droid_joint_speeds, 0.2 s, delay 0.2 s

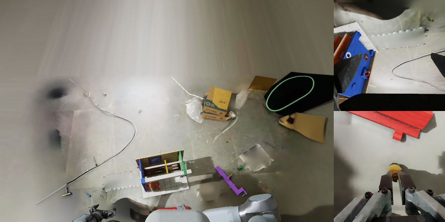R joints -28 58 -79 102 105 -20 63, 142 -80 33, 1 -3 -100, 45 -89 3, 10. L joints 21 10 84 -123 101 9 18, 217 360 213, 50 -15 -85, 11 99 -11, 100. Camera 41 14 1564, 50 2 -87, 1 -100 -2

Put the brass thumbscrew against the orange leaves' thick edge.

[0.09, -0.37, 0.05, 0.41, -0.21, 0.11, -0.30, 1.00, -0.21, -0.13, -0.23, -0.07, -0.88, -0.54, -0.02, 0.55]
